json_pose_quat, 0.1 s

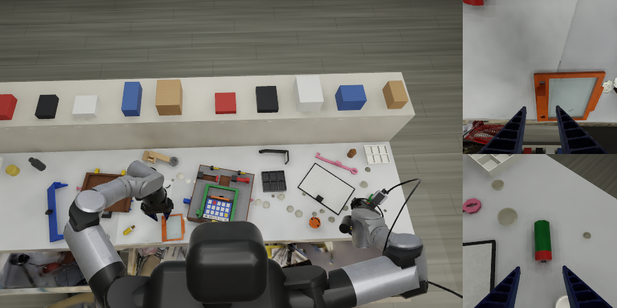R 337 -615 56, 50 -50 -71, -71 -71 0, 49. L 319 239 44, -26 -2 -97, 7 -100 0, 37. Camera -1 -26 1341, 42 -2 -91, -4 -100 1
{"right": {"position": [0.337, -0.615, 0.056], "rotation": [0.145, 0.854, -0.354, 0.353], "gripper": 0.049}, "left": {"position": [0.319, 0.239, 0.044], "rotation": [0.005, 0.991, 0.036, -0.130], "gripper": 0.037}}

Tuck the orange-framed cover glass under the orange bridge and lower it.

{"right": {"position": [0.336, -0.614, 0.056]}, "left": {"position": [0.317, 0.239, 0.039], "rotation": [0.005, 0.991, 0.035, -0.130]}}
